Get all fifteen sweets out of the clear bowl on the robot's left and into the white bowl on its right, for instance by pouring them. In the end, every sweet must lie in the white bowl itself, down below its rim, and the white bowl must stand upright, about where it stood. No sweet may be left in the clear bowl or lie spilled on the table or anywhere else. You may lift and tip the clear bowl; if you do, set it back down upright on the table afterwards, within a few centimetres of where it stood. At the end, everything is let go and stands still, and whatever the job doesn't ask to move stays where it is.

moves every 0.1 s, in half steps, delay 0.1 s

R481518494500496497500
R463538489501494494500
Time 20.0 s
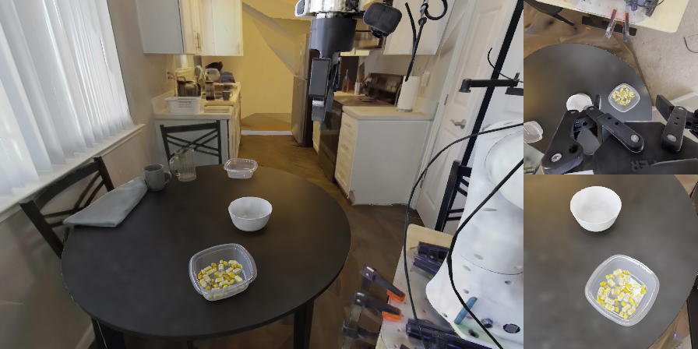C524 R530527380499600504461503408087e641463335

R427572481504488488492
R398598474504484482492
R381618471507480478490
R373626473507480475500
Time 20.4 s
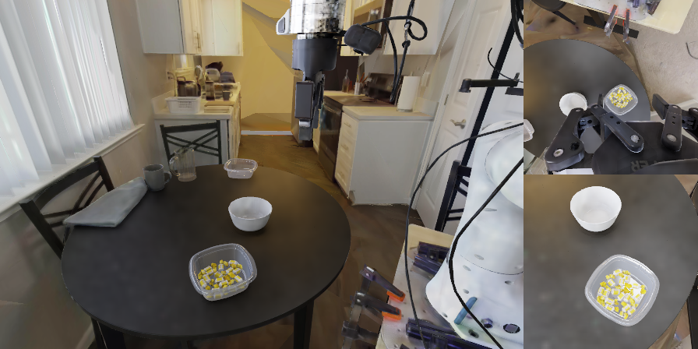C524 R522537377503600505467506406078e633460338

R368626476506478474493
R364624479506478474500
R363624480505478472493
R366628480506476471500
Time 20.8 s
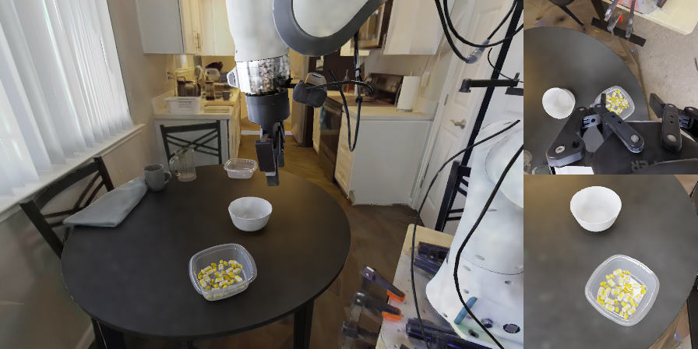C524 R506556372516598510480513403071e609456346

R368632481506474471493
R371638481506474471500
R378644484507472468492
R387646487509470464500
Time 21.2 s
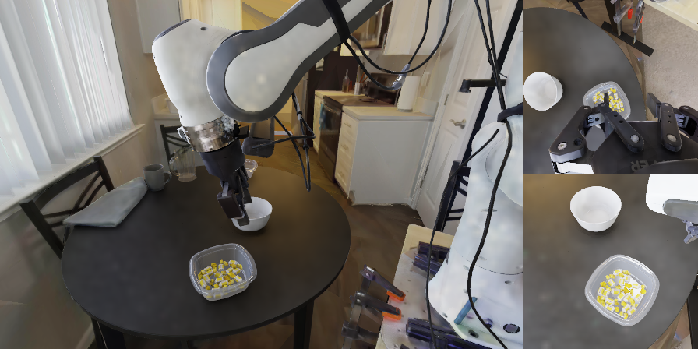C524 R490577369528595516498518402063e580461356

R405650494510468459493
R416652499511466457500
R435646509510464456493
R451640518510462456500
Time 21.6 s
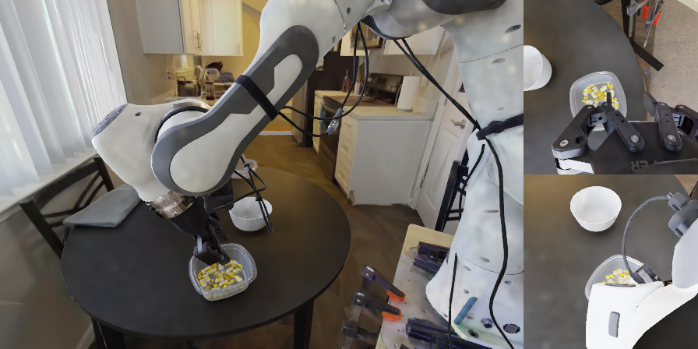C524 R480600367541587527519521404055e554478361

R467608523509468461493
R477578523508474470500
R481536518506484481500
R480504514505490489500
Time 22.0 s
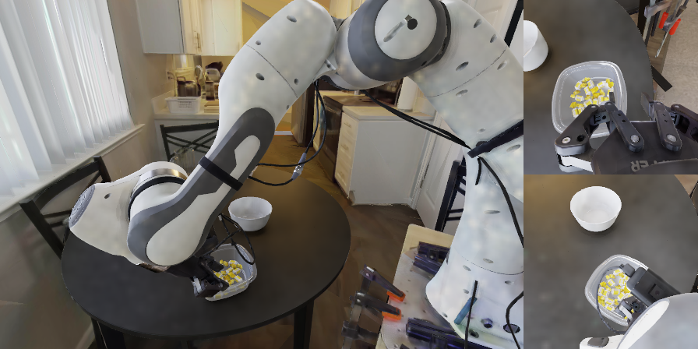C524 R478619368551577537537519409047e539496360

R482486513504494495500
R484478512
R488480511
R493484510
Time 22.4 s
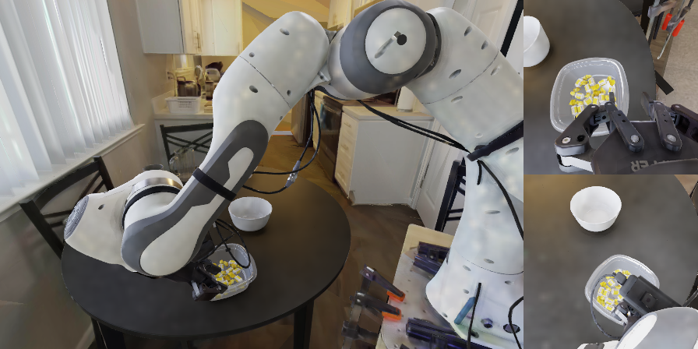C524 R476620369552576538539519410048e537499359

R493486510
R494486509
R494486509
R494486509
R494486509
R494486509
R493488507
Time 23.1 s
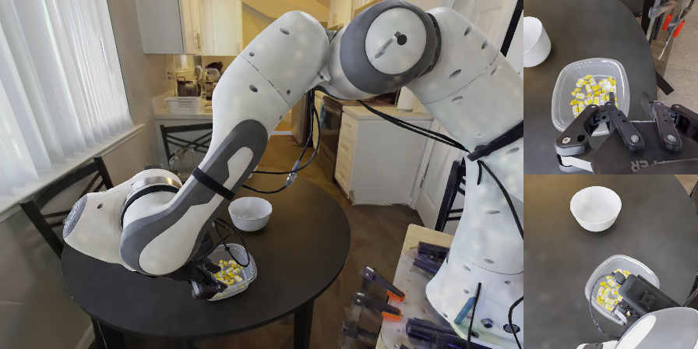C524 R476620369552576539540519410048e537499359

R493492505
R497498502
hold
hold
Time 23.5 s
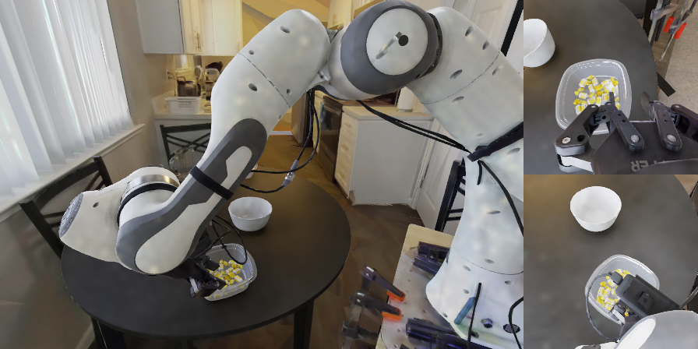C524 R476618370552575540541519411048e537499358

hold
R505518504
R512534506
R521558509
R526578513
R528582515
R526578513
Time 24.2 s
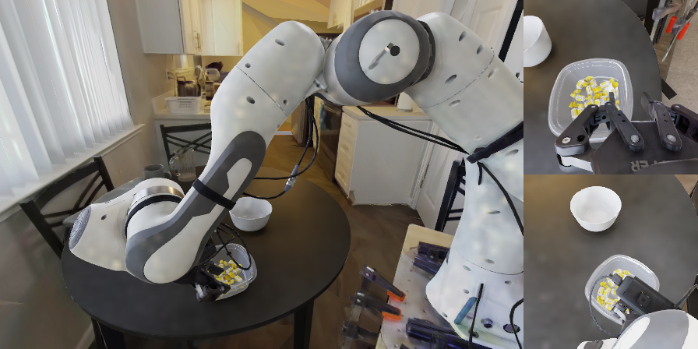C524 R479626372554574541542518411048e536503359

R521560509499504506500
R516546506499504506500
R507522500500504507487
R502508496499504508487
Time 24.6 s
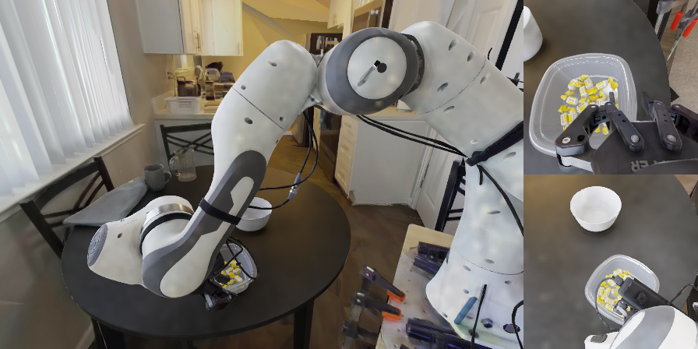C524 R481633374555573541543518411046e534506360

R501502494499504508460
R501502494499504508465
R501500494499504508465
R501500494500504507475
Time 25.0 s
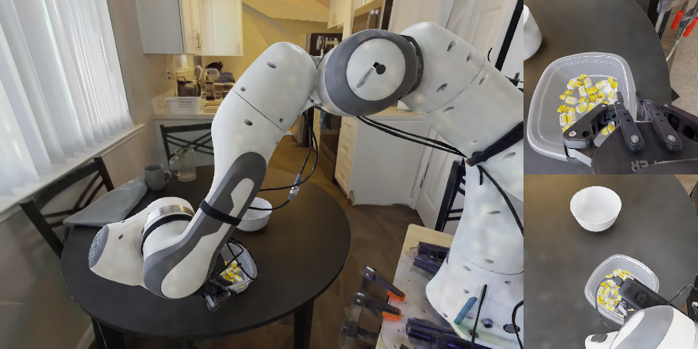C524 R481634374555573541543518411021e534506360

R501500494500504507482
R502500496500504507482
R502500496500504507482
R502500496500504507490
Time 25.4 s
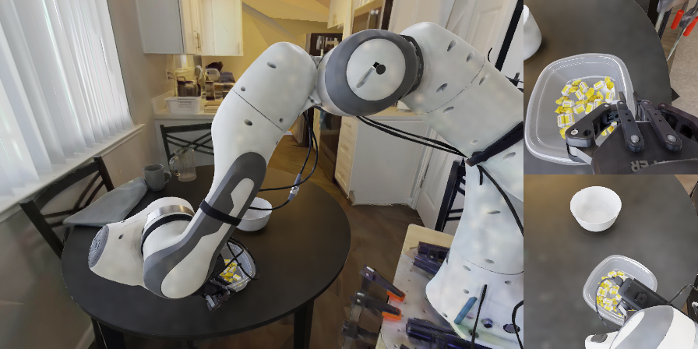C524 R481634374554573541543518411018e534506360

R502500496500504507490
R502500496500504507490
R504500495499502506490
R504500495
R505500497
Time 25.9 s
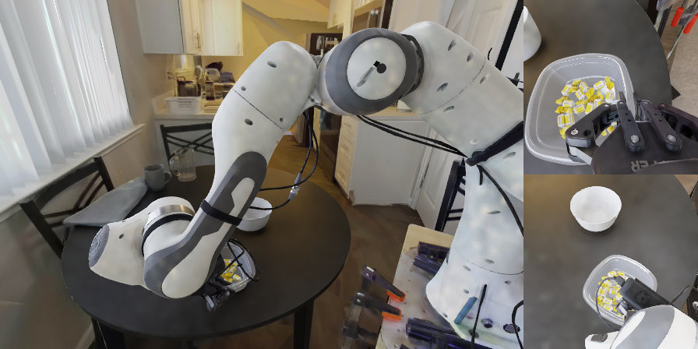C524 R481634374554574541541519411017e534506360

R505500497
R505500497
R505500497
R505500497
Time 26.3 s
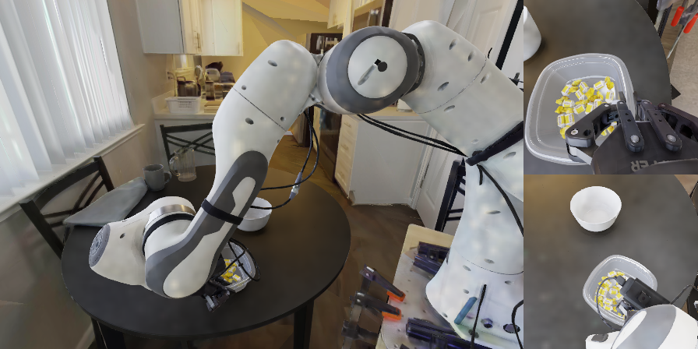C524 R481634374553574541541519411017e535505360

R505500497
R505500497
R503500498
hold
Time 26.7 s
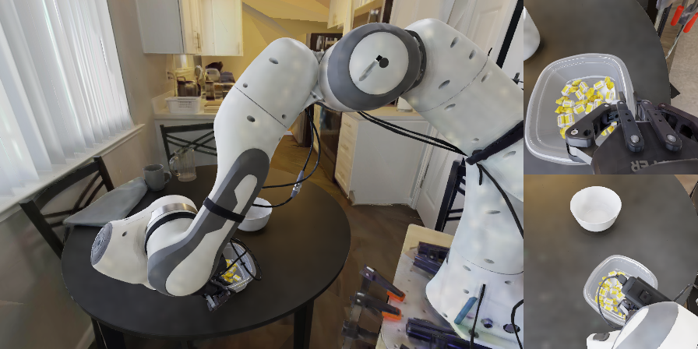C524 R481634373553575540541519411017e535504360

hold
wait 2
R499472506
R500444510
R497398537491504504490
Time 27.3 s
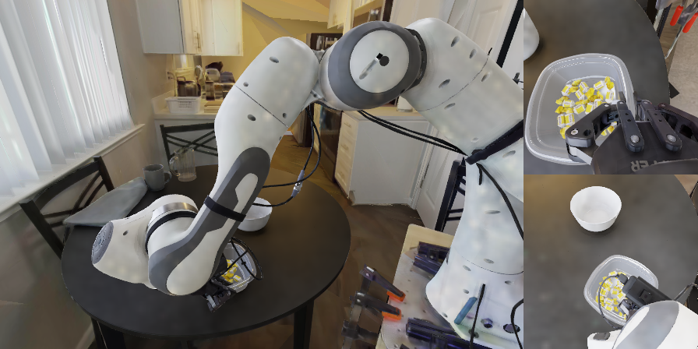C524 R481633373552575540541519411017e537501362

R499360560480508507490
R502342592468514510490
R506342611459516512490
R508360625453518516490
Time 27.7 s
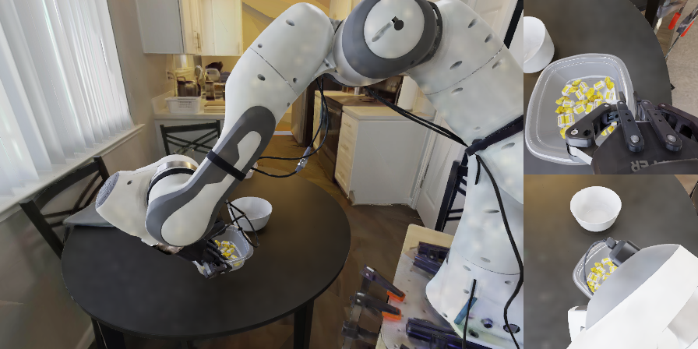C524 R479617383550581531535514407017e542493367

R505382624448518520490
R499408619445520527490
R494426612443520531490
R488446597444520532490
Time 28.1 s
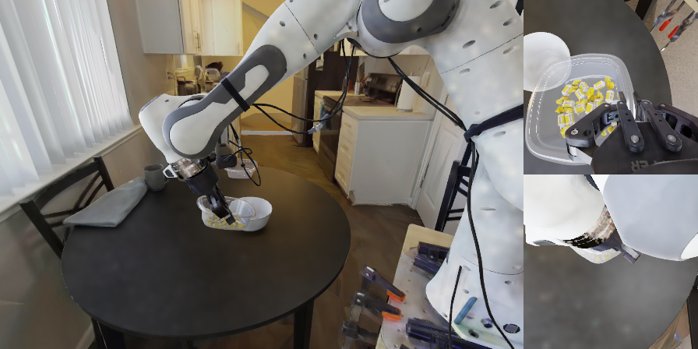C524 R480599404542590505523494403017e555482378

R480458586444518535490
R473474559453514531490
R469484536463510527490
R467492512476504517490
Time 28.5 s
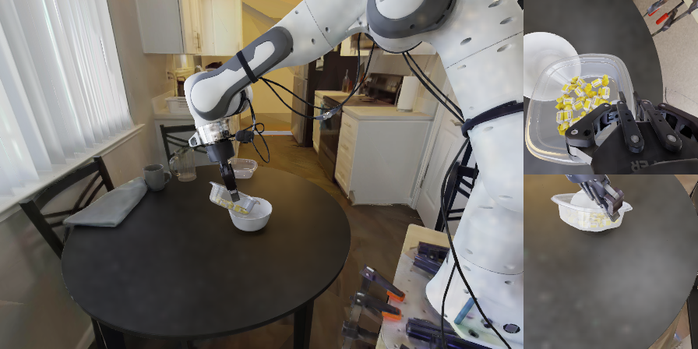C524 R482593419527594478513474404017e562480388

R464496494484498512490
R464498487490496507490
R465500488493494507490
R469500495493496507490
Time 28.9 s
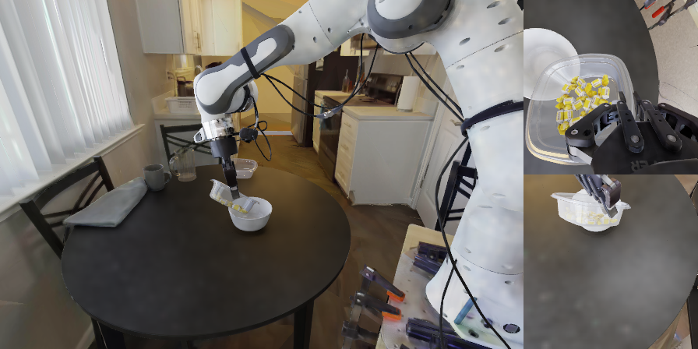C524 R481592420523593473512469406017e564480390

R473500500492496506490
R476500500493496505490
R476500500493496505490
R476500500493496505490
R476500500493496505490
R476500500493496505490
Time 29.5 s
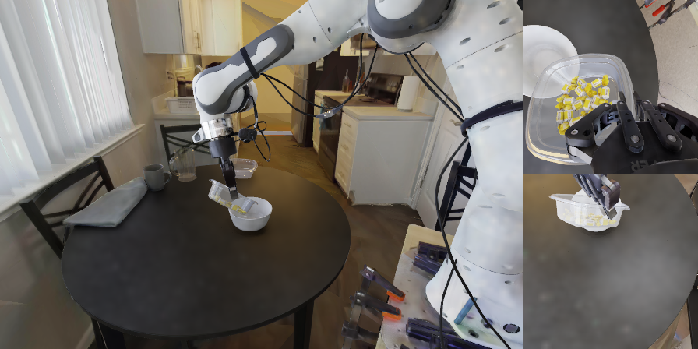C524 R480592420522594473512469406017e564480390

R478500501493498505490
R483500500495498503490
R490500500
R496498501
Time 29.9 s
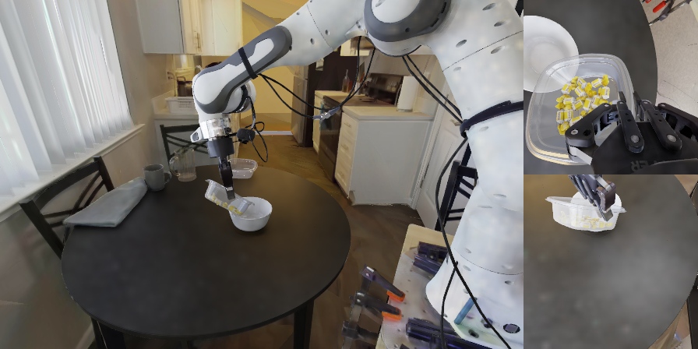C524 R478592420520593471514468406017e563481391

R497496500
R499496498
hold
hold
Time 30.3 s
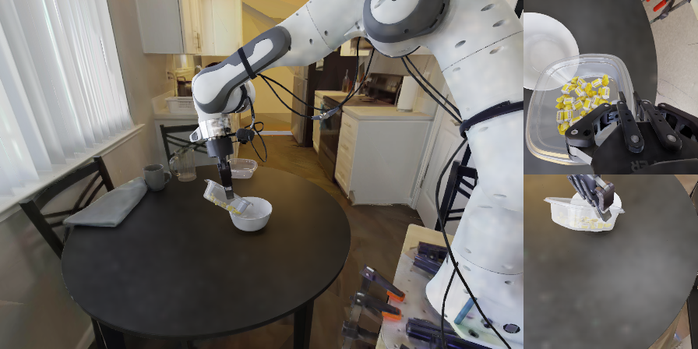C524 R477592420520593470515467407017e563482391

hold
R503498500
R504498502
R504498499
R504498499
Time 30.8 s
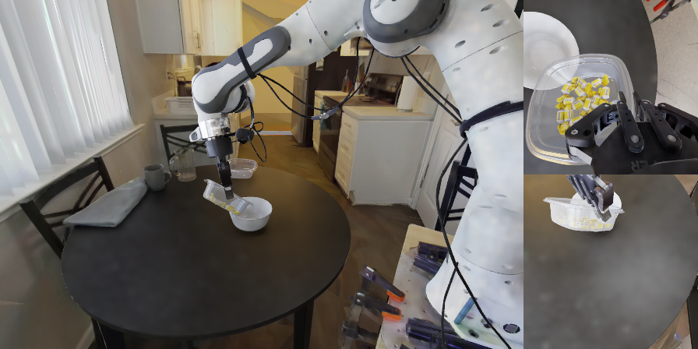C524 R477592420520593470515467407017e563482391

R504498499
R507492507491502504490
R511486512481504511490
R518478529469508522490
R529472544460512531490
R536474551457512536490
